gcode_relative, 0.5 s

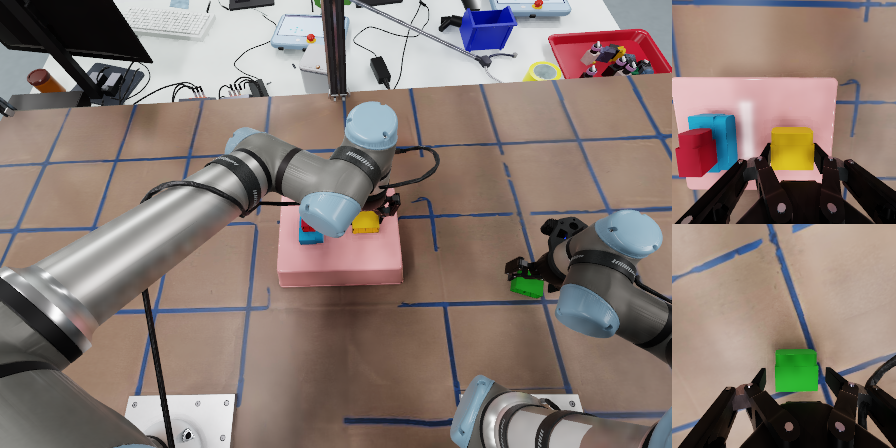R 355 -453 23, 0 0 -100, -33 -94 0, 87. L 485 -60 136, -1 0 -100, 1 -100 0, 62. Camera 173 -25 802, 41 5 -91, -1 -100 -5

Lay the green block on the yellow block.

T1 G91 G1 X0.2 Y0.6 Z1.1 A0.0 B0.0 C0.0 S47.2
T2 G91 G1 X-0.3 Y0.0 Z-6.1 A-0.2 B-0.3 C-0.4 S87.1
